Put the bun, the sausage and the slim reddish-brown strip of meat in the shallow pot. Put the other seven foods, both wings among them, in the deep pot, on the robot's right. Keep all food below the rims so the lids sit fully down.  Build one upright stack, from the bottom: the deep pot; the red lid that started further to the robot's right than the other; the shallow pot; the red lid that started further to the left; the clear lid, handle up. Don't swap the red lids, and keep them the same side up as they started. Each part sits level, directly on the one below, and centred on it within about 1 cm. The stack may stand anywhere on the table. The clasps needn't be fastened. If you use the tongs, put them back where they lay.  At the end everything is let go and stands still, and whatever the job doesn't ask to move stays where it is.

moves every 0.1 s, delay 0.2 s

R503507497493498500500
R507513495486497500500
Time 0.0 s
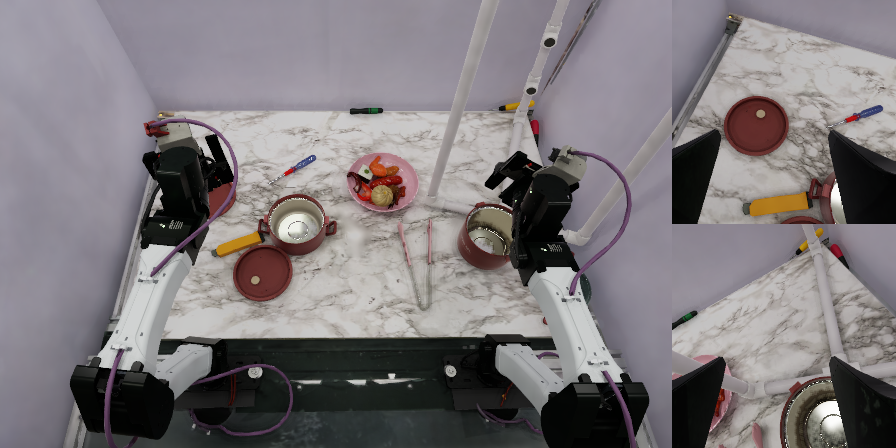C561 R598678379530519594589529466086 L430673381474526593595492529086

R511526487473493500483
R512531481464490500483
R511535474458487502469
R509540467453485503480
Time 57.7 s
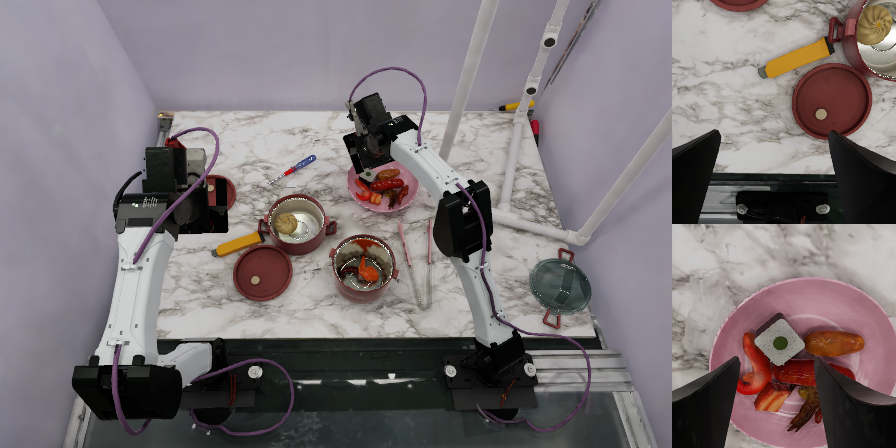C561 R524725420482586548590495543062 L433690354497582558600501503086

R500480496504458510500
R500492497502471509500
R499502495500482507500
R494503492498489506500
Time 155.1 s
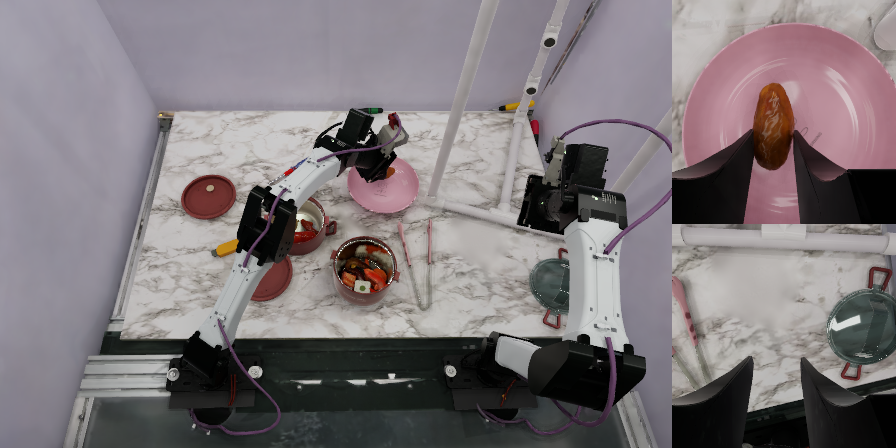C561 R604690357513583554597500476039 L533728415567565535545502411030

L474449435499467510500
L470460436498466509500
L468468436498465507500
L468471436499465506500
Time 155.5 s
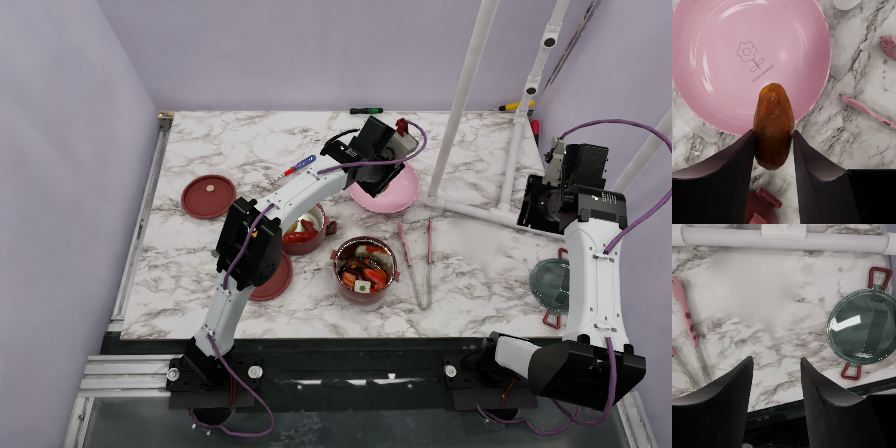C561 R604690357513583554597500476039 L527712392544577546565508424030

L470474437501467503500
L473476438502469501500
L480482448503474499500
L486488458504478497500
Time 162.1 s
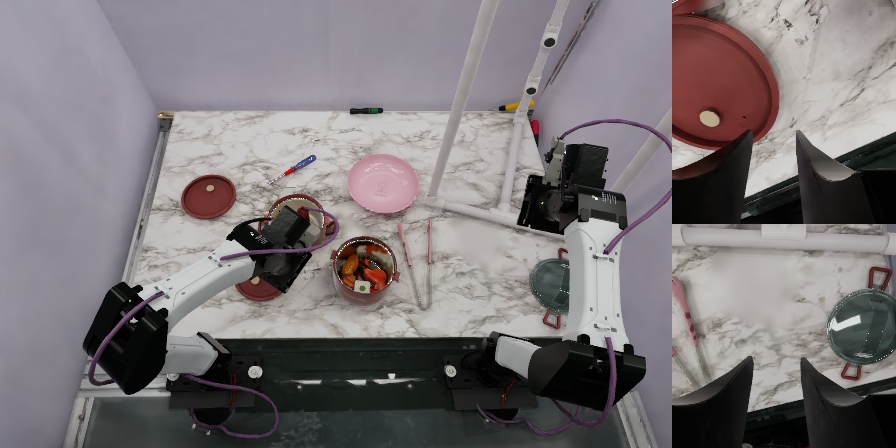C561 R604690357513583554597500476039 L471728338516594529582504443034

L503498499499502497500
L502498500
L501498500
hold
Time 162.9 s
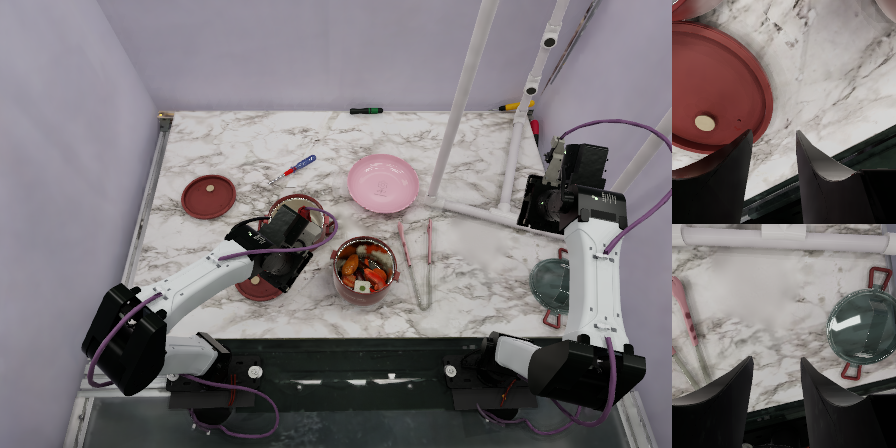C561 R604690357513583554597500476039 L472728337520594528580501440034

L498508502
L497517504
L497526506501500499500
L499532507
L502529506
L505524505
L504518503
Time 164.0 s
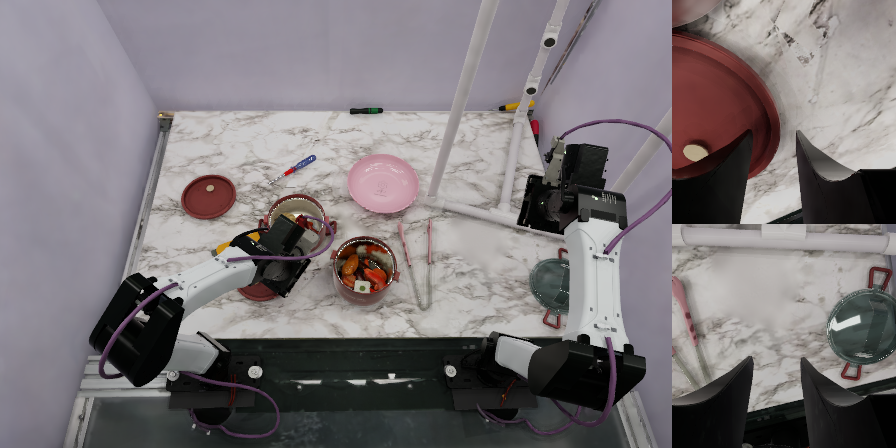C561 R604690357513583554597500476039 L471739339520593529581501441034

L500506498
L500505497
L500503498
L501501498
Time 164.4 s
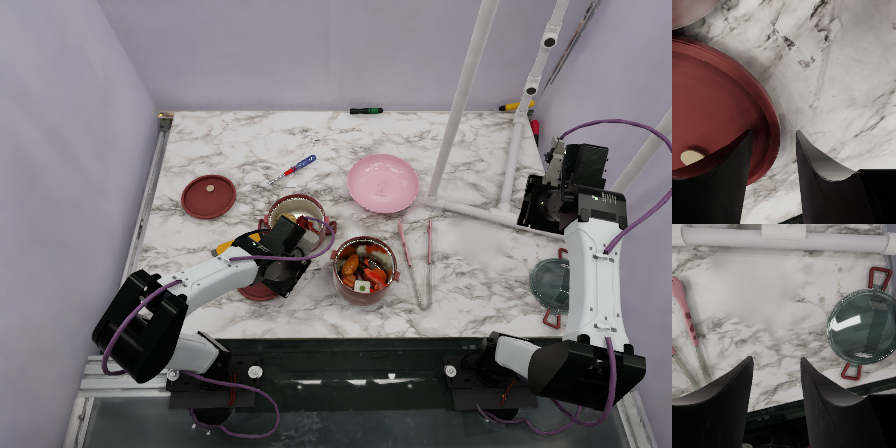C561 R604690357513583554597500476039 L471740339520594529581501441034

hold
hold
L500500499500500500465
L500500499500500500465
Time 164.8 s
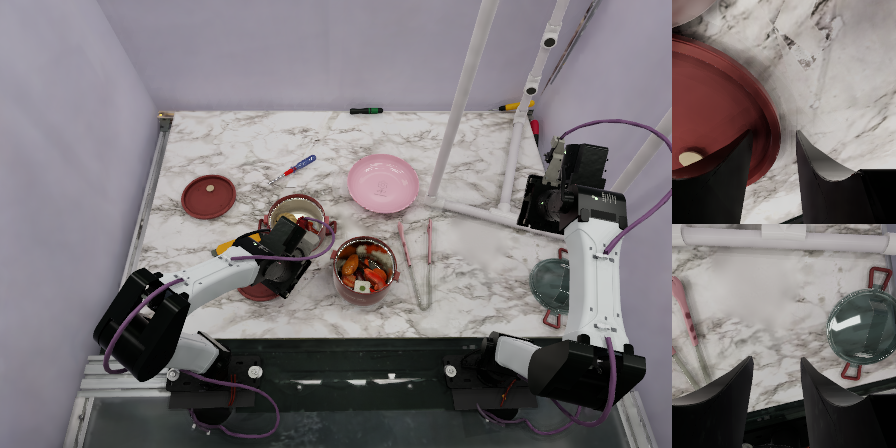C561 R604690357513583554597500476039 L471741339520594528581501441034

L500500499500500500479
L500500499500500500492
L500500499500500500492
L500500499500500501492
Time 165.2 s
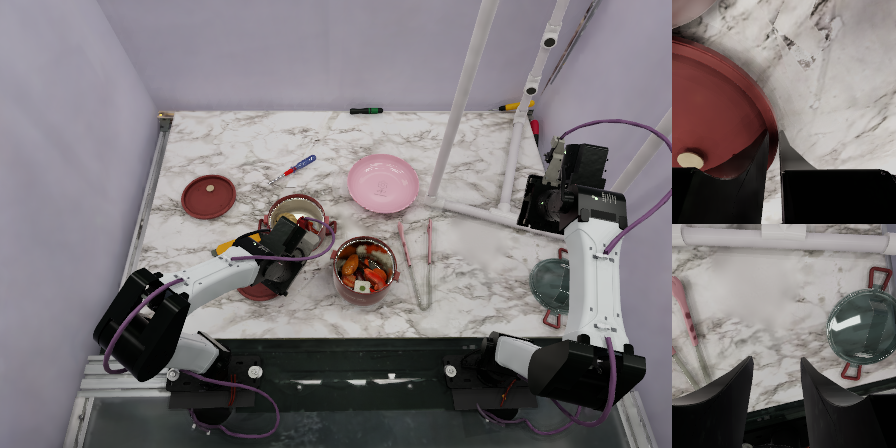C561 R604690357513583554597500476039 L471741339520594529580501441008

hold
hold
hold
hold
hold
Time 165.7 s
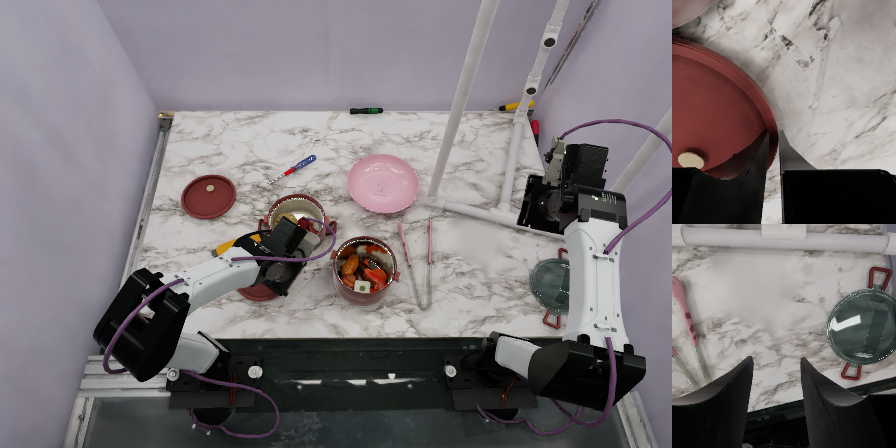C561 R604690357513583554597500476039 L471741339520594529580502440008

L499488498
L498476497
L496464484497499501492
L495454473497497501492
L505450468497501500493
L512451466496504501493
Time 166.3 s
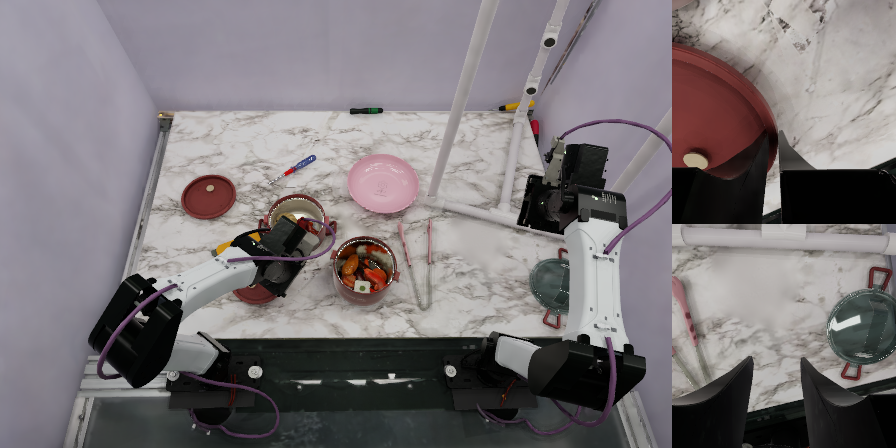C561 R604690357513583554597500476039 L470737336519595527580501440008

L530450481496511501493
L545448496497517501493
L558452511498521500493
L565458517498523499493
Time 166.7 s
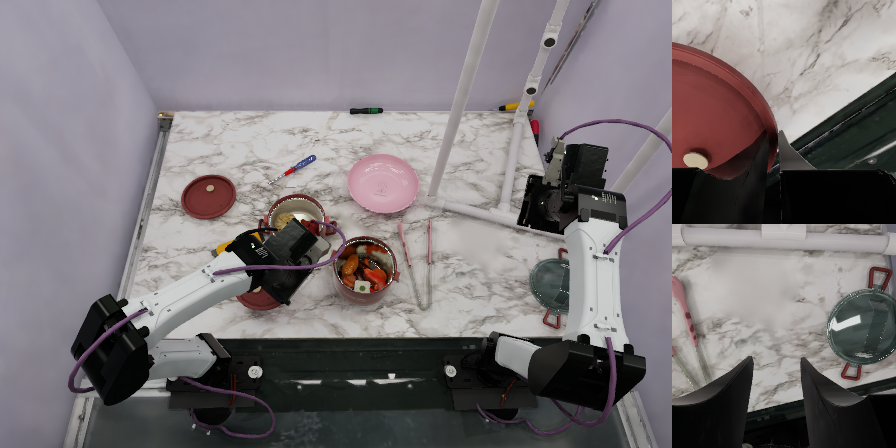C561 R604690357513583554597500476039 L475724327522595523575499434008

L564466517498524500493
L563470516498524500493
L561476514499522499493
L558482512500519498493
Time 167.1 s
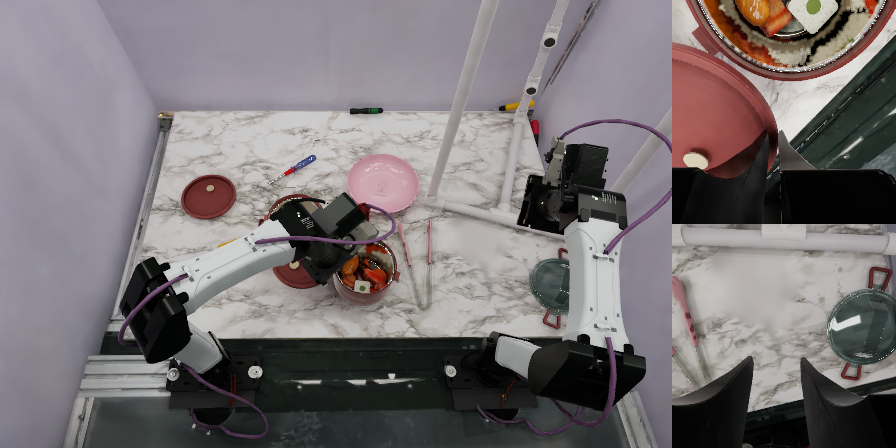C561 R604690357513583554597500476039 L499711334527595516558497419008

L542494506500513498493
L528503501500508499493
L512503498500504500493
L508497501501503498493
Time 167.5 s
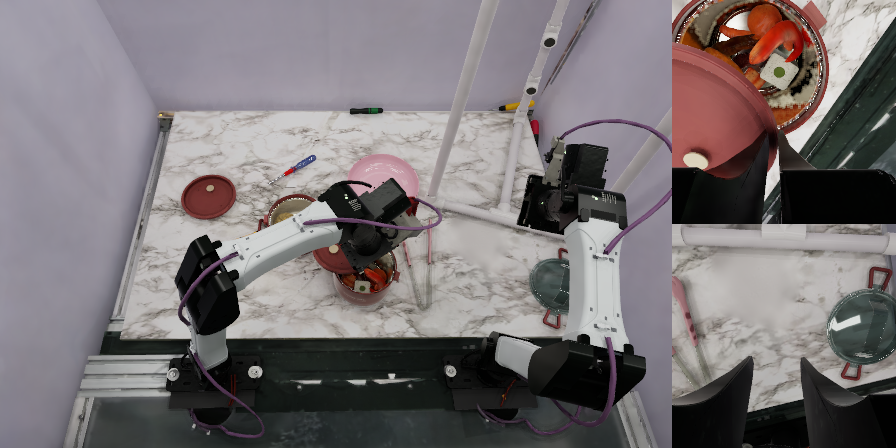C561 R604690357513583554597500476039 L516708337530595510544496410008

L506494503502502497493
L506493505502501497493
L506493504502501497493
L506493505502501497493
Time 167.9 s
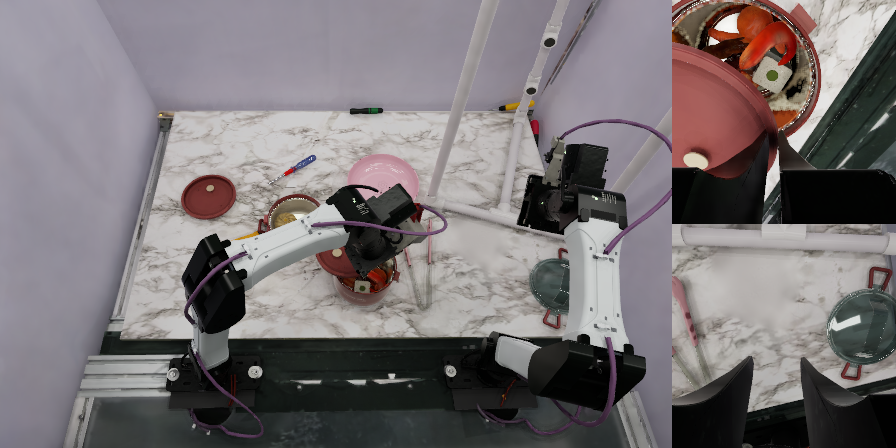C561 R604690357513583554597500476039 L518710336528595509542496409008

L506493504502501497493
L505493504502501497493
L504495503
L502497502
L501498501
hold
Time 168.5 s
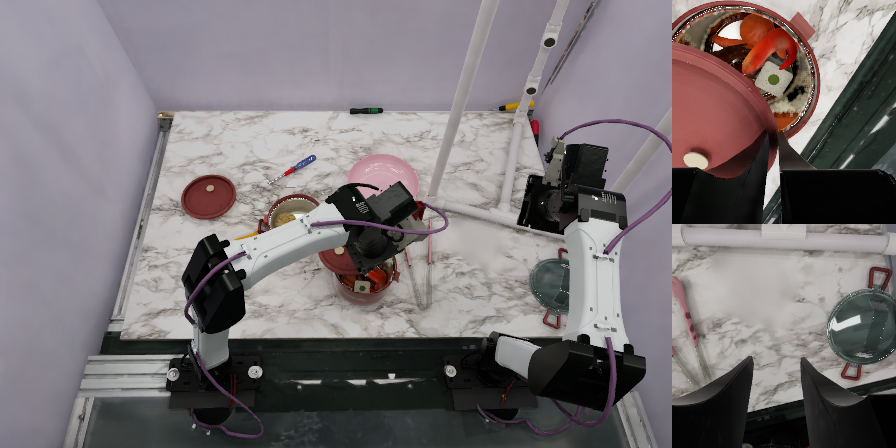C561 R604690357513583554597500476039 L519709337530595510541496409008

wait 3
L506502494501500501493
L512505489
L517507484502500502493
L519510483503498504493
L518513486503497504493
L516513489503496504493
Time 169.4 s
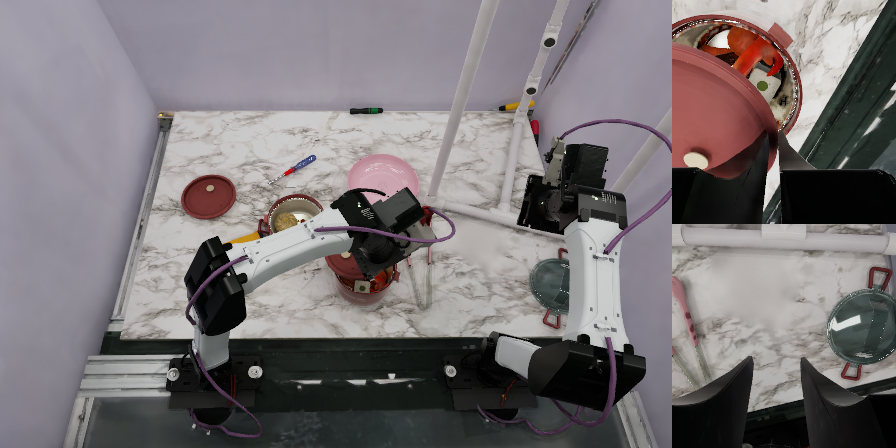C561 R604690357513583554597500476039 L522708334532594510538496408008

L512514494502496503493
L509514497502496502493
L504516501502496502493
L498517502501496503493
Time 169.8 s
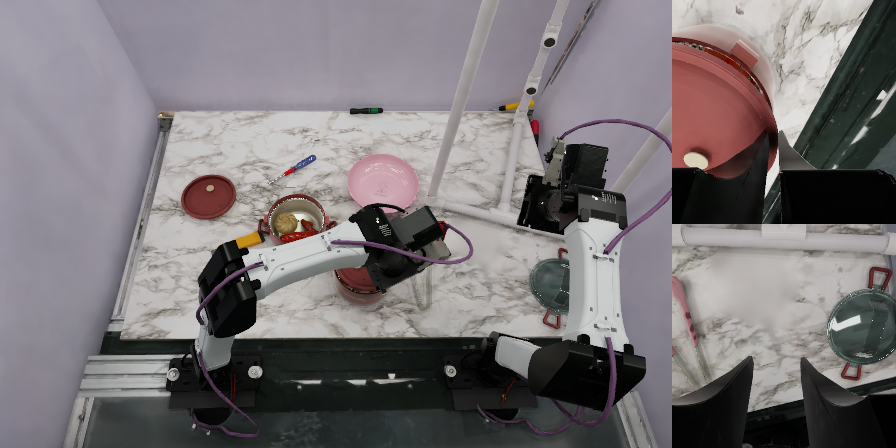C561 R604690357513583554597500476039 L528711328530595510537498407008

L495517502500496504493
L493517501500496505493
L492516501500497505493
L493515501500497505493
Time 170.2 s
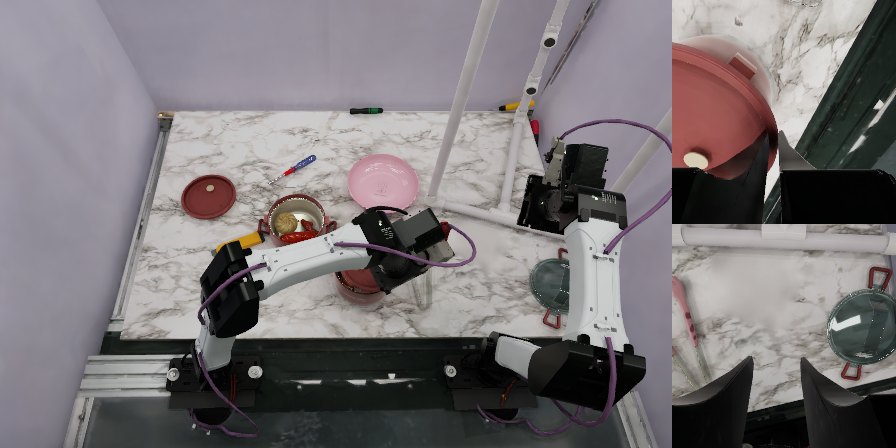C561 R604690357513583554597500476039 L530712329532594512538499407008

L492515500500497506493
L492515500500497506493
L492513500500497505493
L494510500500498504493
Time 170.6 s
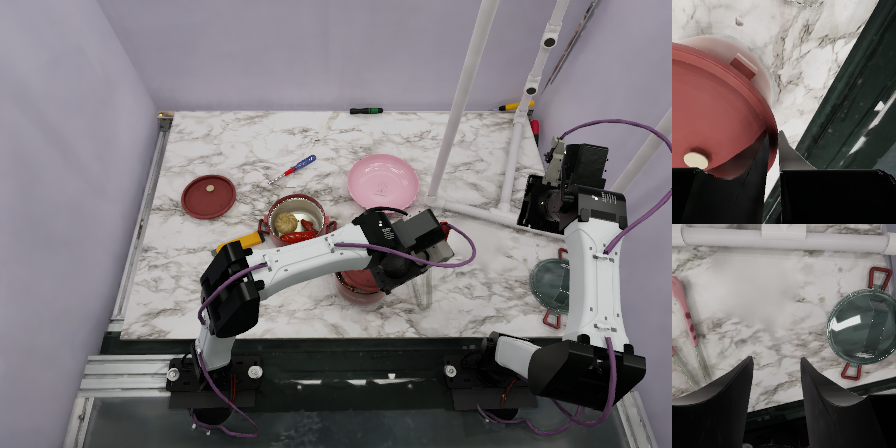C561 R604690357513583554597500476039 L530713329532594512538499408008

L497504500
hold
hold
L501498499
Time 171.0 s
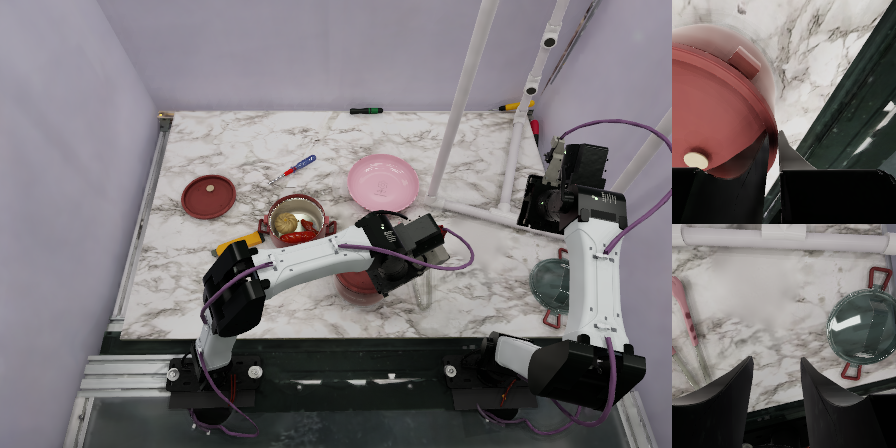C561 R604690357513583554597500476039 L528716329527595513540501409008

L501498499
L501498499
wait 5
L499499503
L497499507501499500493
L498499506501500500493
L499499504502501500493
L500500503
L501501502503501500493
L502504503504500501493
L502507503505500501493
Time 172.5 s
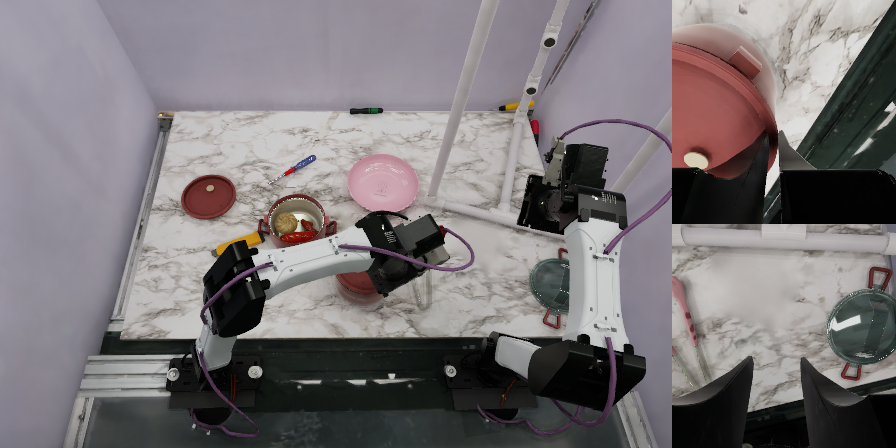C561 R604690357513583554597500476039 L528716329527595513541501409008

L501510502505500501493
L499514502504500502493
L497513502502500502493
L497509503
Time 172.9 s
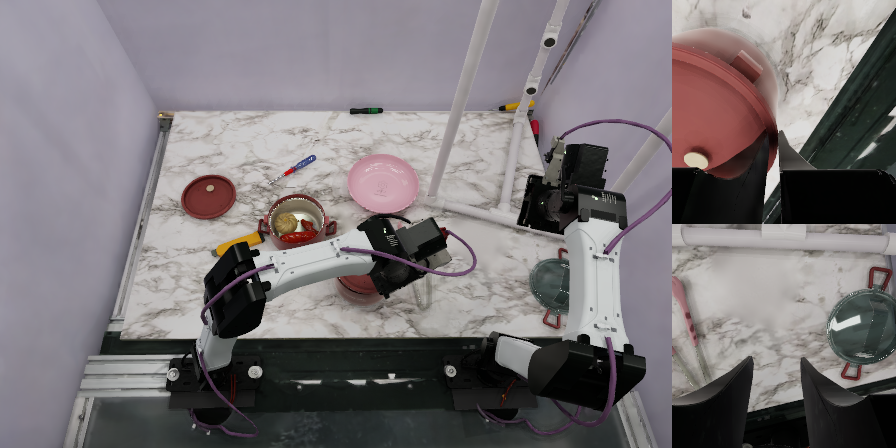C561 R604690357513583554597500476039 L529716329527595516540505408008

L497509503
L497509503
L497509503
L497508503
L498508502
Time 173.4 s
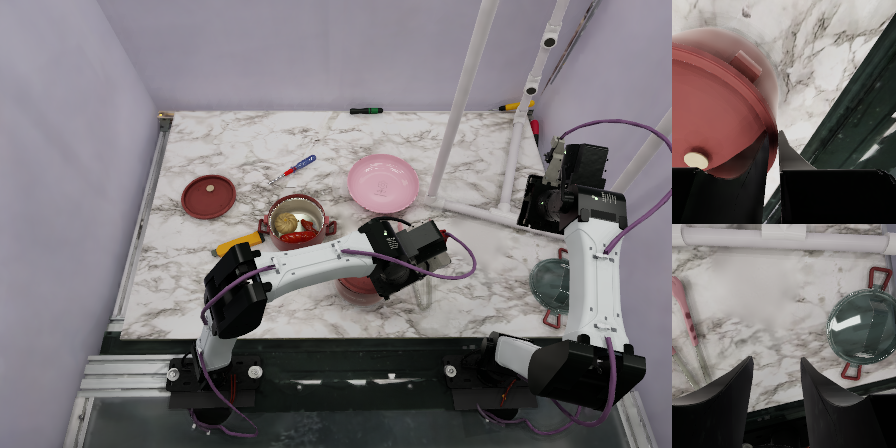C561 R604690357513583554597500476039 L529717329526595517540506408008

L498508502
L498508502
L498508502
L498508501
L498508501
L498508501
L499504500500500501519
L500500498499501500519
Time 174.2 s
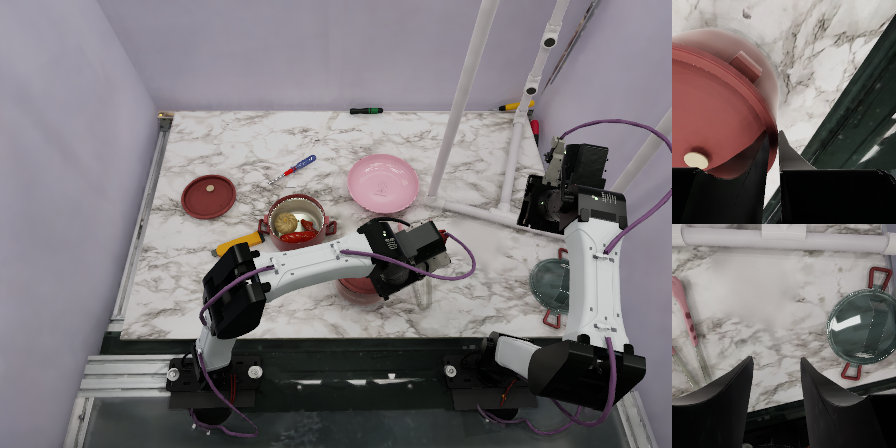C561 R604690357513583554597500476039 L529717329527595518540506408008

L497491498499500501517
L494481498499500502500
L493470497499500503500
L494460497
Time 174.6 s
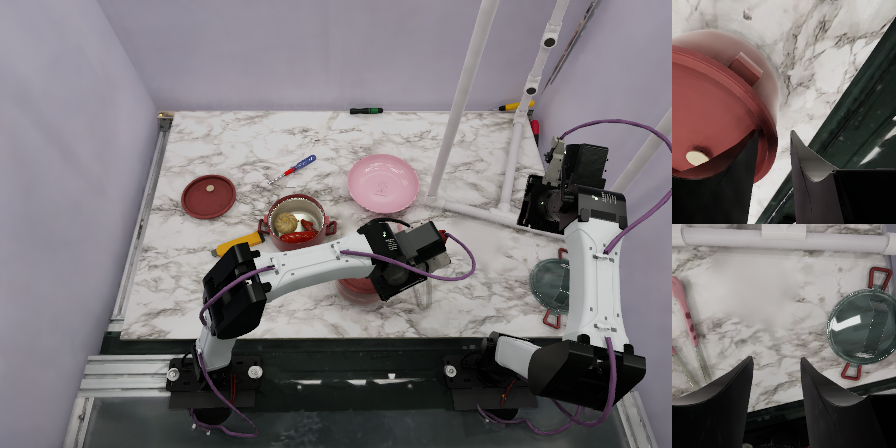C561 R604690357513583554597500476039 L528718329526595518540506409025

L499459499499500500500
L500464500499500500500
L498477499
L495487497
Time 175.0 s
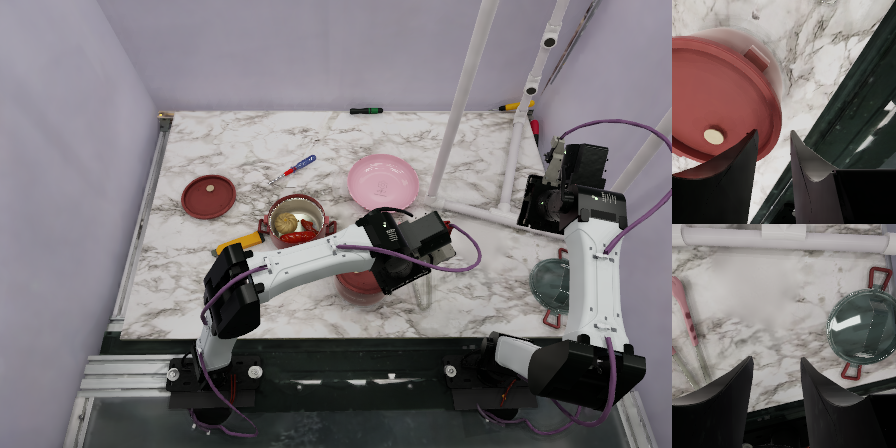C561 R604690357513583554597500476039 L529708330528594519540507409025

L493493496498501502500
L494493496
L496493497
L496493497
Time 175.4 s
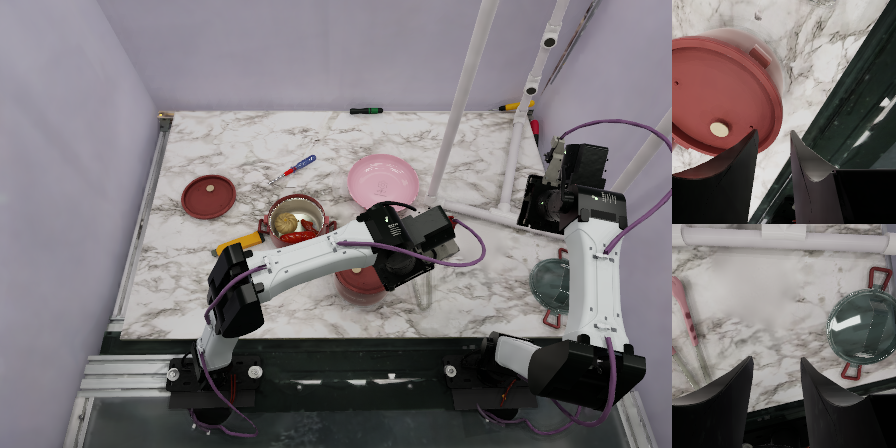C561 R604690357513583554597500476039 L530705330527594519540507409025

L497493497
L499493497
L501493498
L501494499
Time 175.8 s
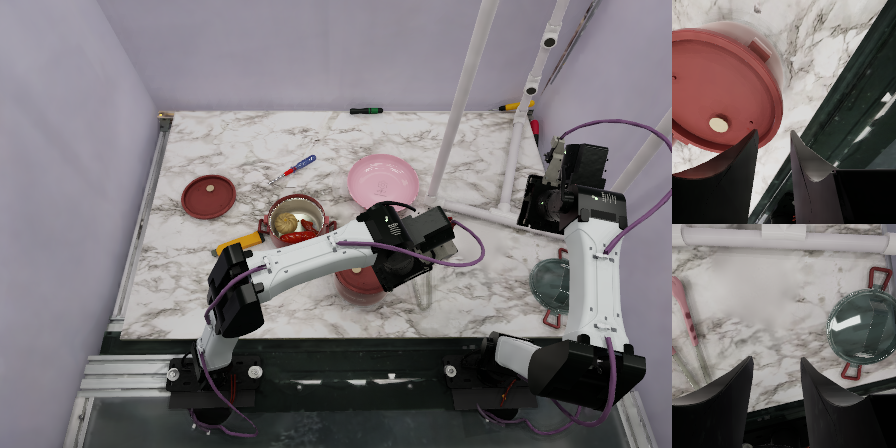C561 R604690357513583554597500476039 L528705329525595518540507409025

L501496500
L501497500
L501497499
L501497500
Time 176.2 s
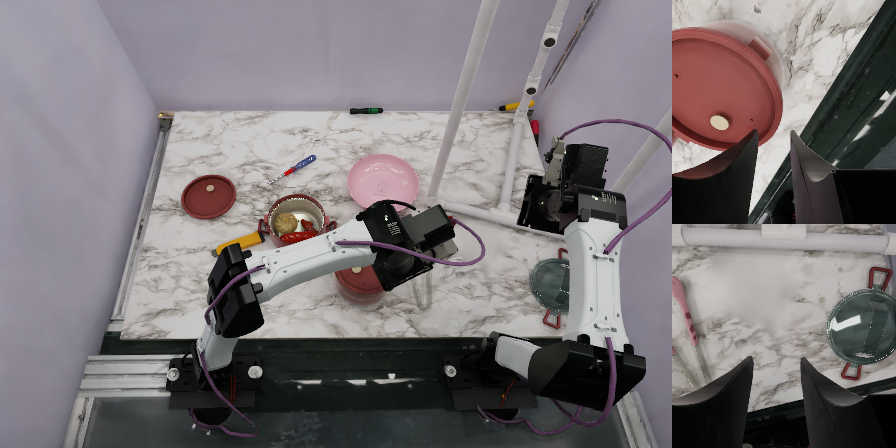C561 R604690357513583554597500476039 L529704329526595518540507409025

L500497500
L500498500
hold
hold
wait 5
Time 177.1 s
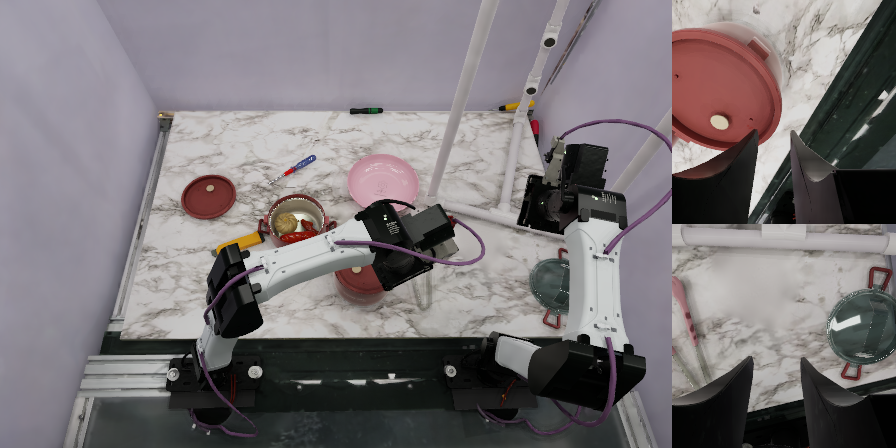C561 R604690357513583554597500476039 L529704329527595518539506408025

L500502500
L500502500
L499499501498499499507
L498496501497500498507
L497500499496500496506
L496503499496500496500
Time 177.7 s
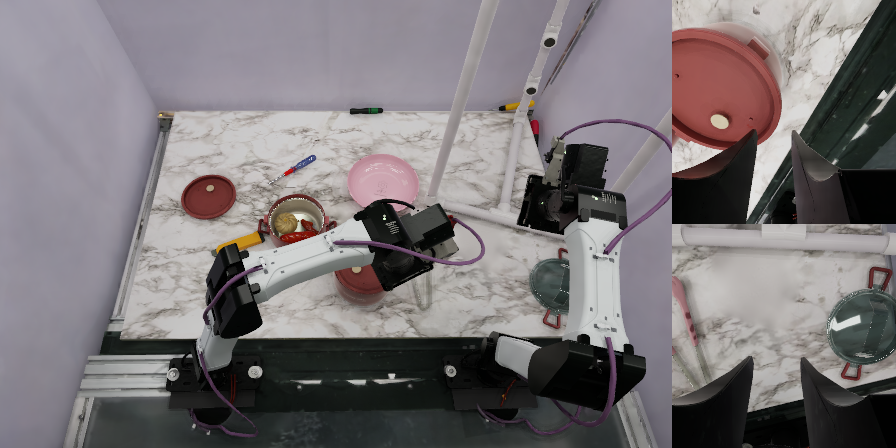C561 R604690357513583554597500476039 L529703329527595518539506408029

L496504500498500497500
L499503502
L502503503
L501503503
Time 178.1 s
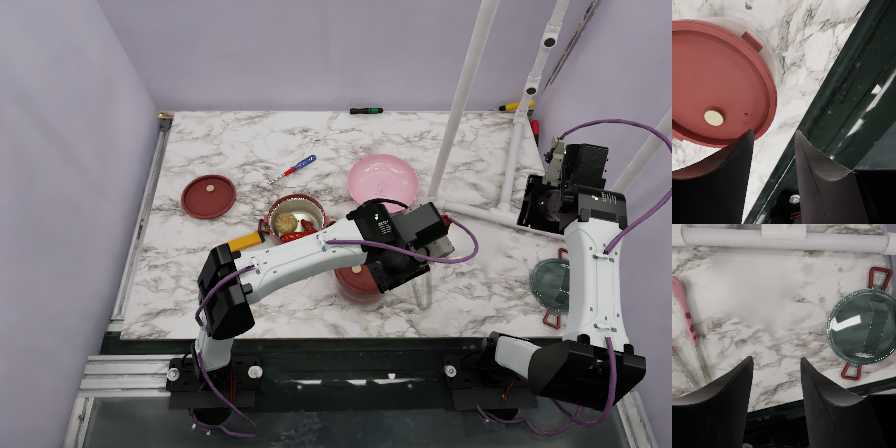C561 R604690357513583554597500476039 L527703328530594515539502408033

L500503503
L500503503
L499503503
L499502503
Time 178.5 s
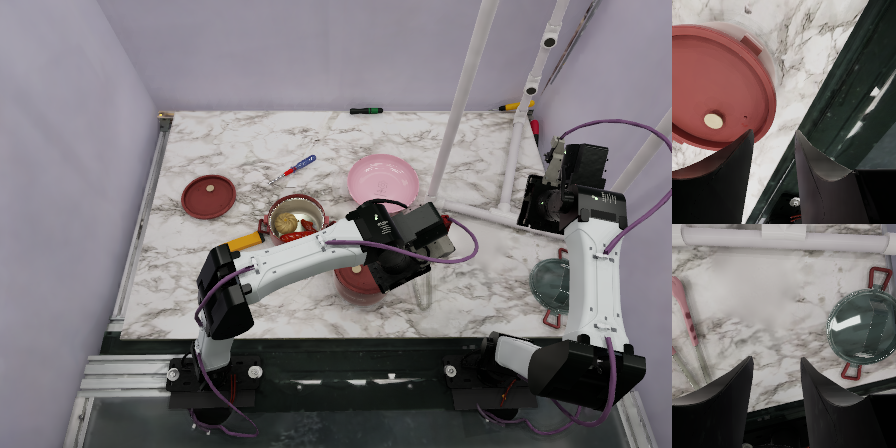C561 R604690357513583554597500476039 L528703328531594515539502408033

L499502501
hold
hold
hold
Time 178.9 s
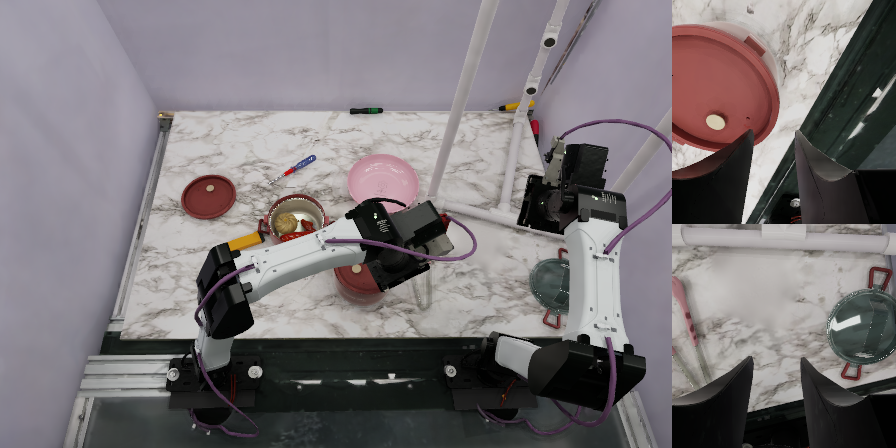C561 R604690357513583554597500476039 L527704329531594515539502408033

hold
L500508501
L500517502
L501525502500500499500
L503527503
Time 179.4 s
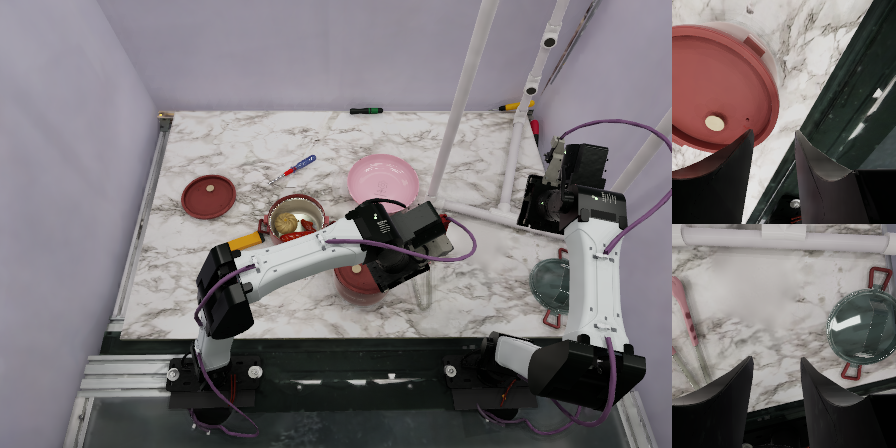C561 R604690357513583554597500476039 L527705329530594514539502408033

L506521503501500496500
L507514503502500495500
L506509503502500496500
L503506502501500497500
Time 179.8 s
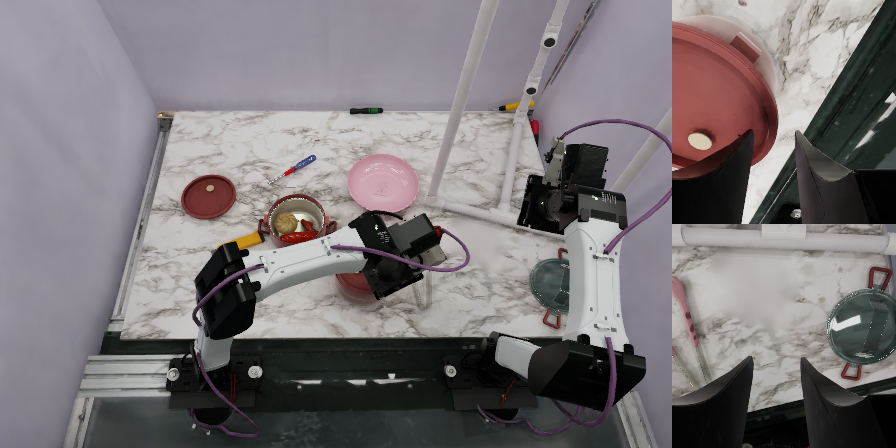C561 R604690357513583554597500476039 L526714328528595513539501408033

L503503502
L502501501
L501498501
L501498501
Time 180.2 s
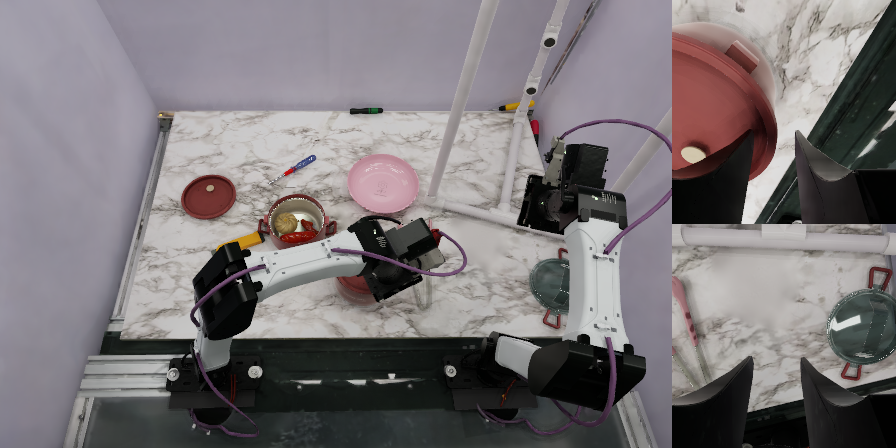C561 R604690357513583554597500476039 L527717328530594514539501408033

L500498501
hold
hold
hold
L500500500500500500467
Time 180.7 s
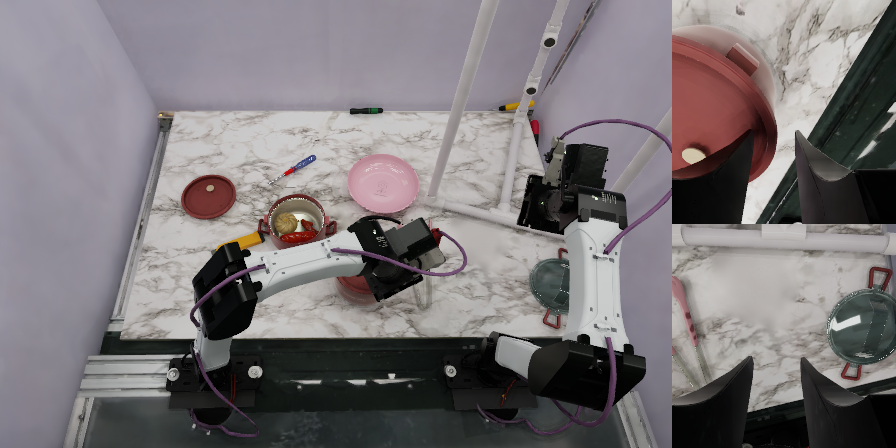C561 R604690357513583554597500476039 L527717328531594514539501408033

L500500500500500501467
L500501500500500501479
L499501499500499501493
L499501499500499501493
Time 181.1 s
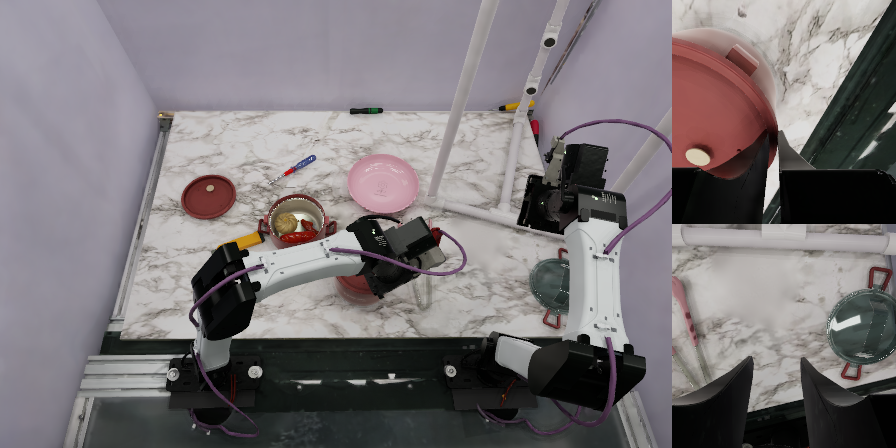C561 R604690357513583554597500476039 L527717329532594514538501408007

L499501499500499501493
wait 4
L498489500
L497477500498499501493
L493466502498499503493
L488460506497500505494
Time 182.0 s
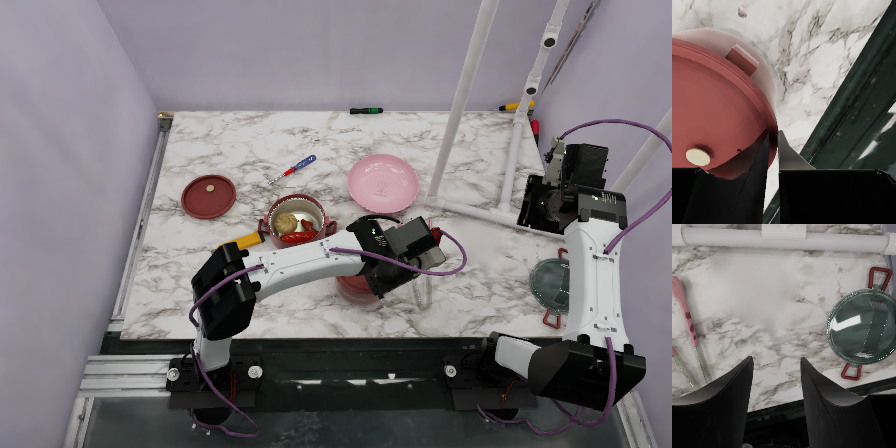C561 R604690357513583554597500476039 L527717329532594514538501408007

L487474511497500506494
L487490514497500507494
L489506509497501508494
L494510504497503506494
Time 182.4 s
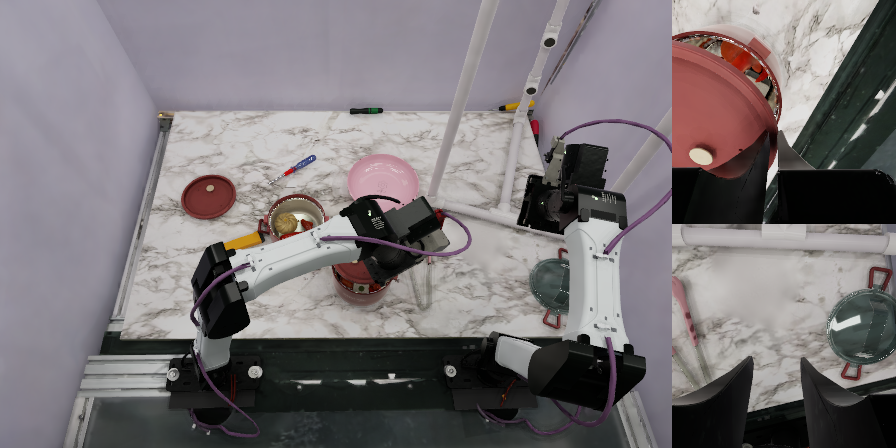C561 R604690357513583554597500476039 L526703331532594515541501409007

L499506502499504503494
L502502503500504501494
L503501503500503500494
L503501503
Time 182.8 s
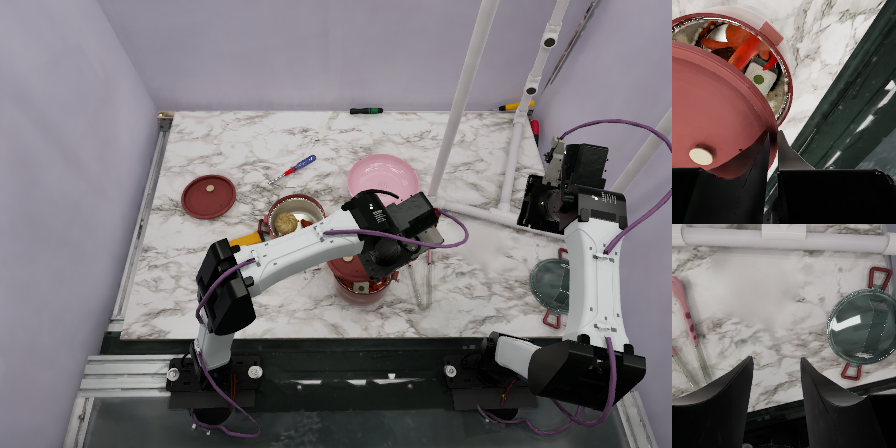C561 R604690357513583554597500476039 L523705332526596513542501409007

L503501503
L502501503
L501501502
hold
